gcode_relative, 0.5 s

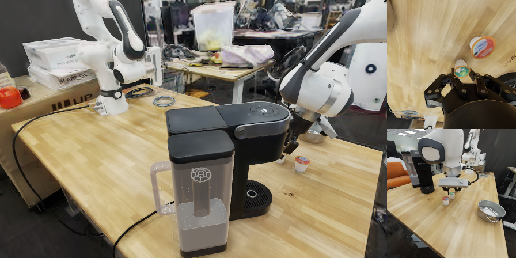R 591 -59 41, 24 19 -95, -61 80 0, 49. Camera 263 595 529, 69 -52 -50, -62 -79 -3

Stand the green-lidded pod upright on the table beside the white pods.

G91 G1 X-0.7 Y-0.7 Z2.6 A0.0 B0.0 C0.0 S73.8
